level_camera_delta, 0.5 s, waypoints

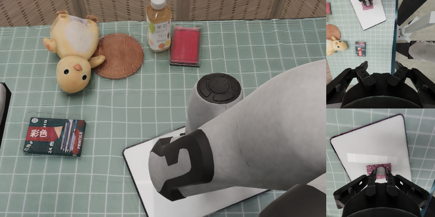R 84 840 330, -1 100 -1, 10 -1 -100, 26. L -270 557 222, 1 100 0, 2 0 -100, 85. Camera 867, 0 87 50, 100 0 0

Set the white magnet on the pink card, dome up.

R494500504499501501488
